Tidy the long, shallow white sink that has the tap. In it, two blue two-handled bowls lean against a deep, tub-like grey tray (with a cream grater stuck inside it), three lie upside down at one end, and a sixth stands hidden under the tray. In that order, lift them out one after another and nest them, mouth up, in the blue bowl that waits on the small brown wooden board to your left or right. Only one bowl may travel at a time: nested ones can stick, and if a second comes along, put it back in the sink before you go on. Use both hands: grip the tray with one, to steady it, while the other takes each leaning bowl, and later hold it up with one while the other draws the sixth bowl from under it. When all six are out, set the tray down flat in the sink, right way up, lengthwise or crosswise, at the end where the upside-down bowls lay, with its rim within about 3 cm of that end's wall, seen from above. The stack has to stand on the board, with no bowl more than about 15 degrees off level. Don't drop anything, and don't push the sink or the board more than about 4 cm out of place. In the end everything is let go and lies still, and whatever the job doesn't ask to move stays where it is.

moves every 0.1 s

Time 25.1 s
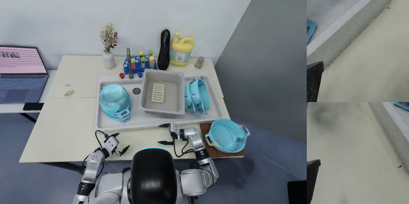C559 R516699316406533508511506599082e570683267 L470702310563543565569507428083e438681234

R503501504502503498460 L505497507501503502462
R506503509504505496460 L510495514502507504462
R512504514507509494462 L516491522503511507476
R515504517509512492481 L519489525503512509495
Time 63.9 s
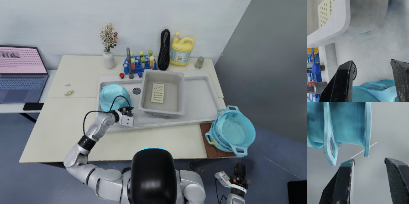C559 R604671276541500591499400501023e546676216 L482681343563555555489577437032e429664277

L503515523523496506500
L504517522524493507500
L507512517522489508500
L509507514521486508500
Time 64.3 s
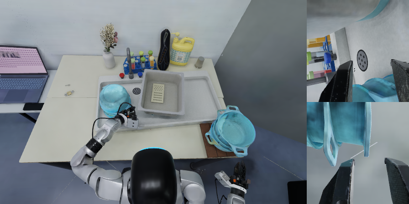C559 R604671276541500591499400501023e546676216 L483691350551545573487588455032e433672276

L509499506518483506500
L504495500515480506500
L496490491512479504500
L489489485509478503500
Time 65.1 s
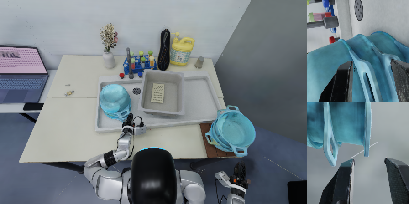C559 R604671276541500591499400501023e546676216 L477694341506540592497592460032e442684273

L489489489503490499500
L491490491503492499500
L493491493504493500500
L494491494504495500500
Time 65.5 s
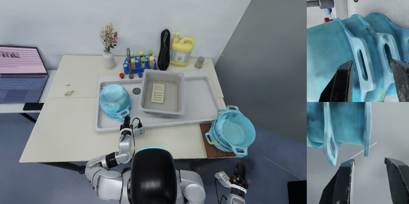C559 R604671276541500591499400501023e546676216 L473693338496541591502591459032e444685273

L497491496504496500500
L497494500503497500500
L498495504503498501500
L497496506503498501500
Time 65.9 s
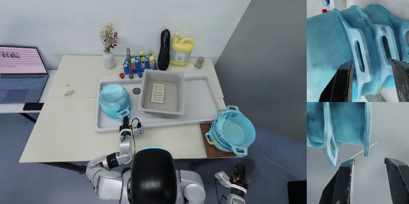C559 R604671276541500591499400501023e546676216 L471694337492541591504591459032e444686273

L499495506503499500500e504504497
L501493504504500500500e504504497
L502492503504501500500
L502490503505501501500
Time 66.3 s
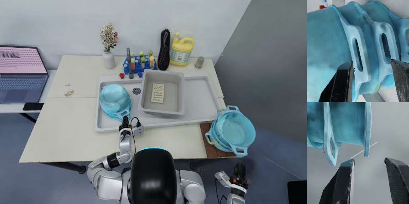C559 R604671276541500591499400501023e546676216 L471695338490542590505591459032e445687272

L502491502504501501500
L503492502504502501500
L503493502503502501500
L502494501
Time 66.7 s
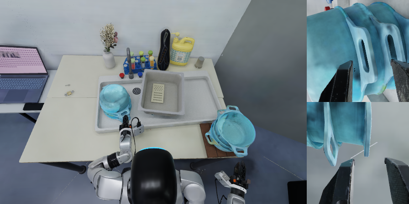C559 R604671276541500591499400501023e546676216 L471693338491539592504592461032e445687272

L501497500
hold
hold
hold
L497502508501499499500
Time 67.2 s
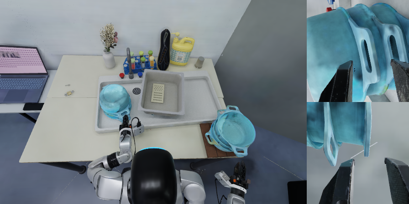C559 R604671276541500591499400501023e546676216 L471692339491538592504592462032e445687272

L494505515
L494507513
L496509512
L497507513
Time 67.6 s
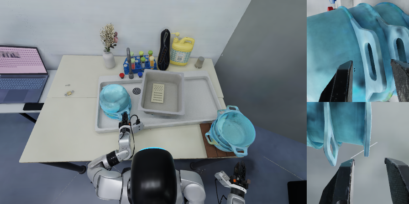C559 R604671276541500591499400501023e546676216 L470694342491537592505593463032e445686273

L497508514
L499507512
L499506510
L499505508
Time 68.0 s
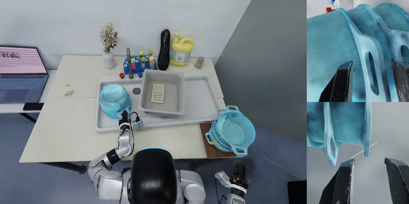C559 R604671276541500591499400501023e546676216 L469696347491538592505593463032e446686274

L498505507
L499505508
L499504508
L500503506
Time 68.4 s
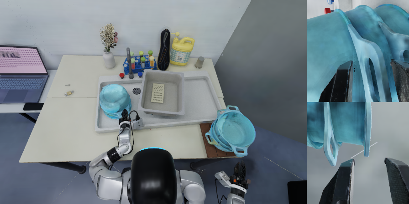C559 R604671276541500591499400501023e546676216 L469697349491538592504593463032e447686275

L499502503
hold
hold
hold
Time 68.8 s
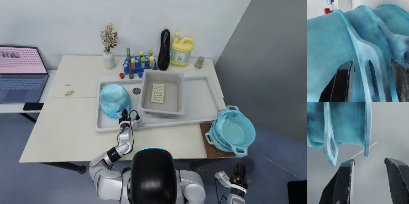C559 R604671276541500591499400501023e546676216 L469697350491538592505593462032e447686275

L500501501500500499468
L500501501501500500468
L500501500500500500481
L500508497496500500489
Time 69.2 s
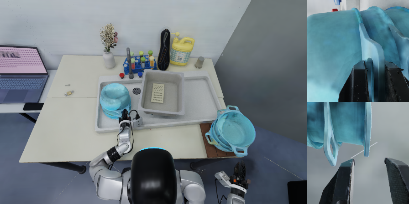C559 R604671276541500591499400501023e546676216 L469695351491534594504594466011e447686275

L500508497496500500489
L500508497497500499489
L500507497
L500507497
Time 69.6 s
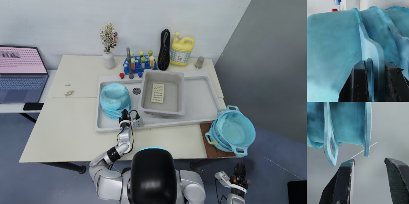C559 R604671276541500591499400501023e546676216 L469695351491534594504594466011e447686275

L500504498501500500490
L499501499505500500490
L498494500512500501490
L497488502518500501490
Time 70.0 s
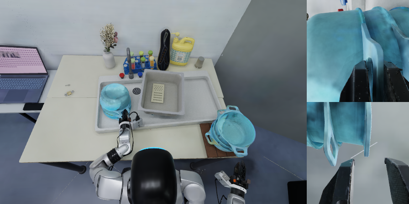C559 R604671276541500591499400501023e546676216 L469694351491526596503596474009e447687273

L497477502521499502490
L497467502523499502492
L499451500519499502494
L501436498516500501500
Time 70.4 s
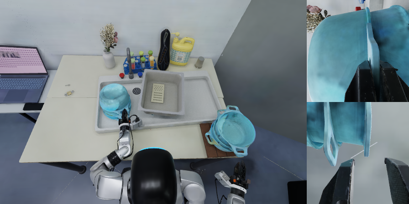C559 R604671276541500591499400501023e546676216 L468689350490514598502599486005e447689271

L501431499516500501500
L503441499514500501500
L501464499510500501496
L500472499510500501496
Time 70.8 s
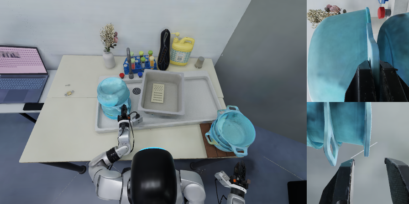C559 R604671276541500591499400501023e546676216 L469678350490510599502599490005e446686275

L499476500510500501496
L500477501510500501496
L499477501510500501496
L499476501510500501496
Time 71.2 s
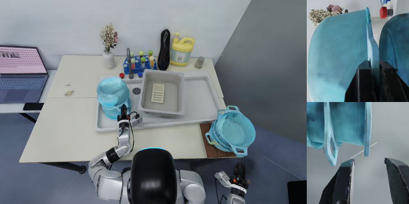C559 R604671276541500591499400501023e546676216 L469677350490508599502600492005e446686275

L500480500509500501496
L499487500506500501496
L499494500
L500498500
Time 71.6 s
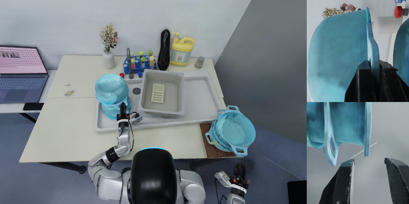C559 R604671276541500591499400501023e546676216 L468672350490501599501600499005e446685276

hold
hold
hold
R495494500502499503522 L503492500501501498496
R490489500504499506522 L505484499503503497496
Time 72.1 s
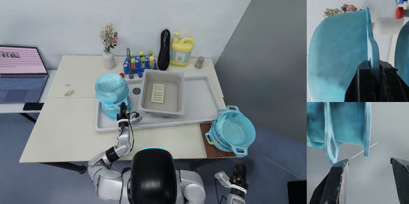C559 R603670276541501591501400500038e545675216 L469671350491500600502600500005e446685275

R485481502508497512511 L510485496507508493496
R485478503512496516500 L513491493511511490496
R487478504514496519500 L517500492511514488496
R489479504514496520500 L518503492512515487496
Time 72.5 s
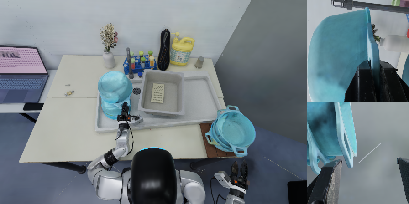C559 R599664276538497592519402489044e543672213 L473668348502488599513598512005e445687271

R489481508514495521500 L517502493512516486496
R490483511513495521500 L515503494511516485496
R490487518513493521500 L511503495510515484496
R490489522512493521500 L509503495509515483496
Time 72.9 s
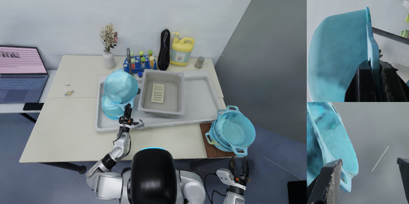C559 R595658280534492594542412477044e543669211 L478668346515471594532592523005e444689266

R490492528511492521500 L506501496508514482496
R489494532510491521500 L504501497506515481496
R490496537509490520500 L502499498505514481496
R490499540509490520500 L502498499504514481496
